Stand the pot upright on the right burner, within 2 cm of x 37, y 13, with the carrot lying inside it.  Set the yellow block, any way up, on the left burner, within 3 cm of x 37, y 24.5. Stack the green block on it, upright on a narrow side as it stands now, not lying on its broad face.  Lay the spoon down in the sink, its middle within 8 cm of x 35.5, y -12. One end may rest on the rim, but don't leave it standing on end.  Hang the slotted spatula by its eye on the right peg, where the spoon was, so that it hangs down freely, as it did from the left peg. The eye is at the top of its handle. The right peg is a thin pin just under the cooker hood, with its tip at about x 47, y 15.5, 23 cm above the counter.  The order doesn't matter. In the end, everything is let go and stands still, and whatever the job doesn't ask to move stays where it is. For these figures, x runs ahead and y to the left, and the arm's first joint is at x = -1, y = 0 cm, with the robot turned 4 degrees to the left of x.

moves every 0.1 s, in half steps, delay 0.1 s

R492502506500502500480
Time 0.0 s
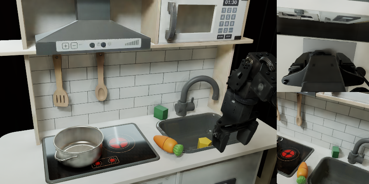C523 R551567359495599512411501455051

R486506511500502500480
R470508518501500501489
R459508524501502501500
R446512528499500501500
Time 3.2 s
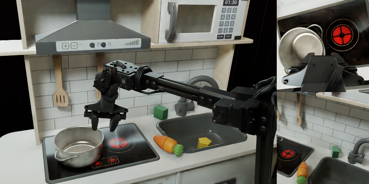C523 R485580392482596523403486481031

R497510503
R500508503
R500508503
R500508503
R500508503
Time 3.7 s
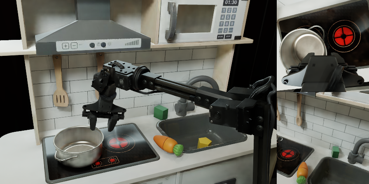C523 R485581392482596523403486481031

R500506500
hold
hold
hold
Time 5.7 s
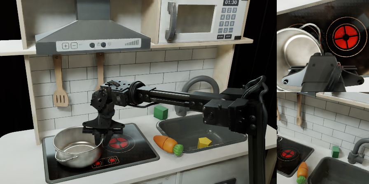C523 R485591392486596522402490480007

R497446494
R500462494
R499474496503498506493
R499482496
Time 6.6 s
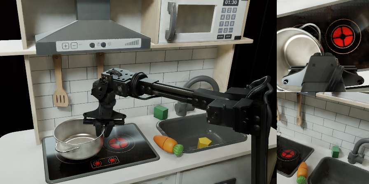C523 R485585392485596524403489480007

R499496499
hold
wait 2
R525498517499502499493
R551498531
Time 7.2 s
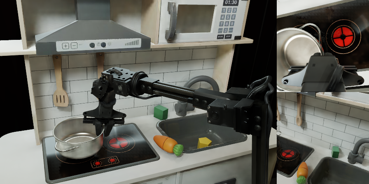C523 R485584392484596523403489479007

R542500526499504499493
R551498537500508500493
R557502543
R558500541500506503493
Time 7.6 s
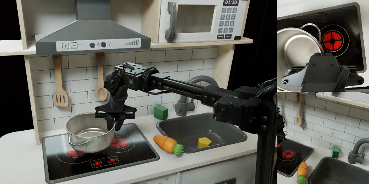C523 R493583397484596523403489477007

R564506547500508503493
R559510543
R554514537
R538510527
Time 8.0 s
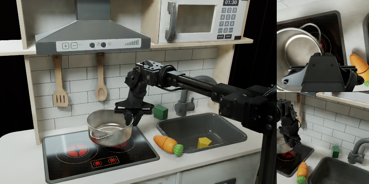C523 R504584405484596523403489478007

R521520516
R510528510
R510530507499502499493
R510528507
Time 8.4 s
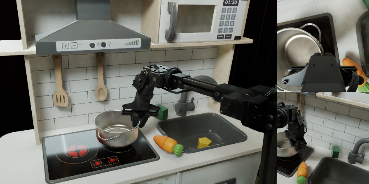C523 R507586407484596524403488480007

R508528508
R506522506
R504520504
R504524504
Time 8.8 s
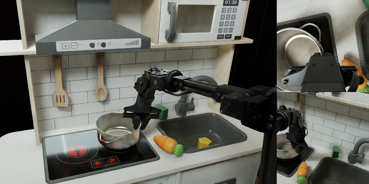C523 R508588408483595525403488480007

R506526503
R506524503
R506520503496502499520
R504514504497502497520
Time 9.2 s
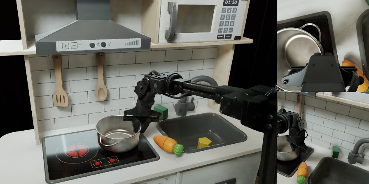C523 R508591407483595525403488480010

R504514504497500497514
R503514503
R506516503
R506516503
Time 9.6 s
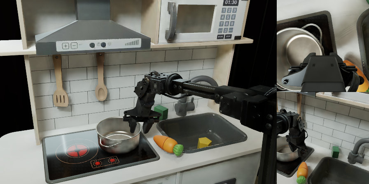C523 R508591408483596524403488480026

R504512501
R501506501
hold
hold
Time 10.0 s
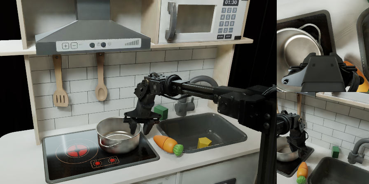C523 R508592408484596523403489480026

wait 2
R503470500503502500500
R506442500504506501500
R516448482503498500524
R526464463500490500524
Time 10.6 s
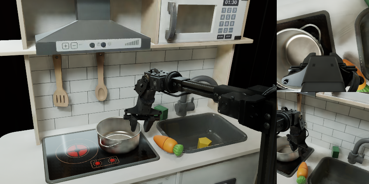C523 R509588407485596523403489480032

R528474469500482497513
R527482482499478496500
R527488487499478496500
R527490490499478496500
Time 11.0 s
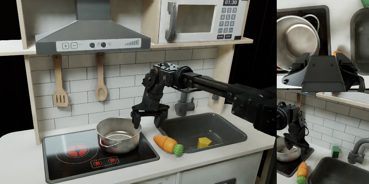C523 R514584403484597520407492464050

R527492487497478494500
R527494487497480494500
R527498487497478497500
R528500489499478496500
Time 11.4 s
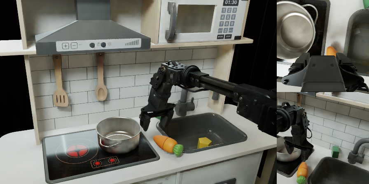C523 R519584402485598516415495448050

R528500489497480494500
R525502489497478494500
R517500492499488499500
R514500492499492499500
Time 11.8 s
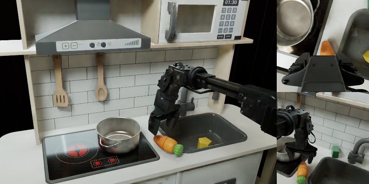C523 R523585401487598513423498437050

R514500492500486497500
R514502492499486496500
R513500493499492499500
R513498493500492497500
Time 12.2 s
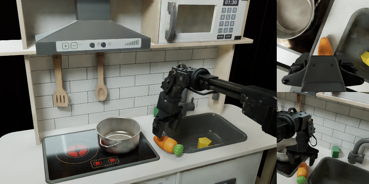C523 R526586400487599511429499430050

R516500493499490496500
R514500494499492496500
R510498496
R504496496
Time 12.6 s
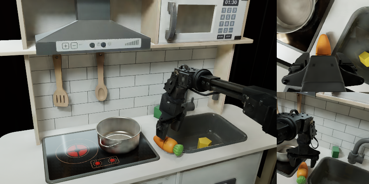C523 R527587400488599510433499426050

R503496494
R503496494
R501496499
hold
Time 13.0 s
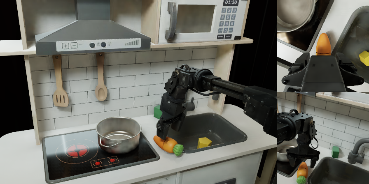C523 R528587399488599509433499426050

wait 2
R499520501
R497540506
R497544506
R499540504
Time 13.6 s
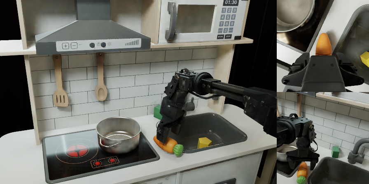C523 R528590399488599510433500426050

R497540503
R496538501499500501500
R497526500499500501460
R499512501499500501460
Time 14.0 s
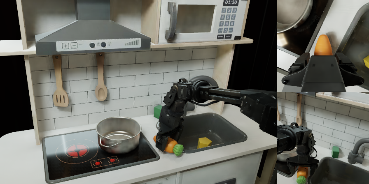C523 R528596399488599511433500426043

R497508503500500500464
R497508503500502500464
R499508501499502501464
R500484503500502500490
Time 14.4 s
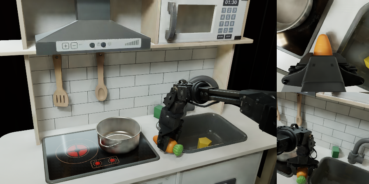C523 R528596399488599511433500426036

R501460504503504500490
R503444500
R501434501
R501438501
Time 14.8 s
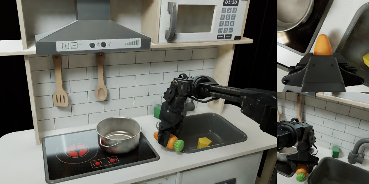C523 R528591399489599508433499426036

R501450501
R501470499
R503484500
R500492500
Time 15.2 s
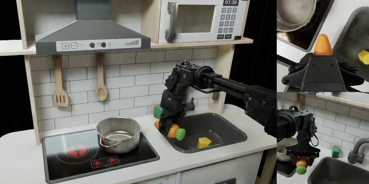C523 R528584399488599510433499426036

R501492501
R500492500
R501492501
R500492500
R500494500
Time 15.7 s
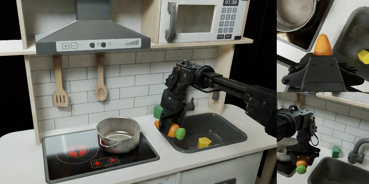C523 R528584399488599510432499426036

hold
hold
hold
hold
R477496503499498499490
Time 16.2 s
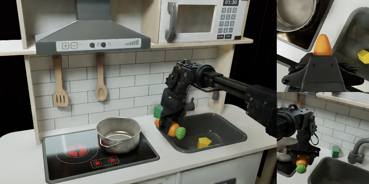C523 R528583399488599510432499426036

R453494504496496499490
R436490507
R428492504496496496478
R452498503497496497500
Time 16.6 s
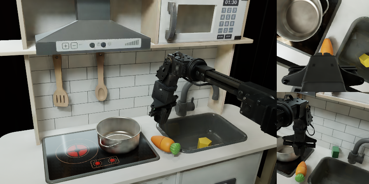C523 R520578400487599511431499428001

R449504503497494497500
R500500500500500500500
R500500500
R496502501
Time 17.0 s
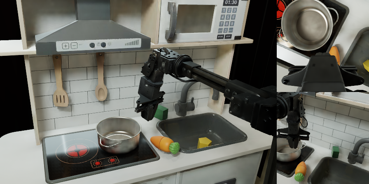C523 R514577400487599510432498427000

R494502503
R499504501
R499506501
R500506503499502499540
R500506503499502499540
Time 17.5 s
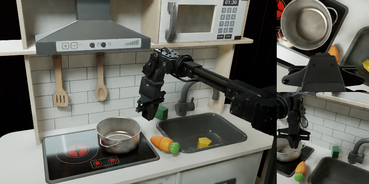C523 R514577400487599510432499427006

R500502500499500499539
R500502500500500500520
R500502500500500500507
hold
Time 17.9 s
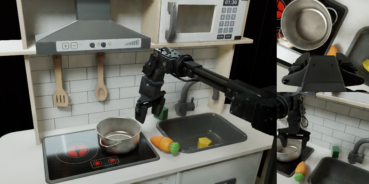C523 R514576400487599511432499427050

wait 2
R516512499
R531522497
R545536494
R555538496
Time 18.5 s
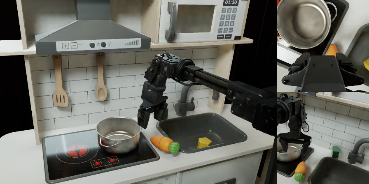C523 R518582400488599510432499426050

R537522497
R524524499500504500500
R520538497
R514546497
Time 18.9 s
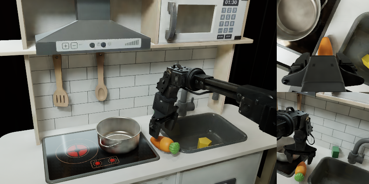C523 R524590400489599510431499427050

R506544500497500500500
R500540503
R500536503
R501526499497500500460
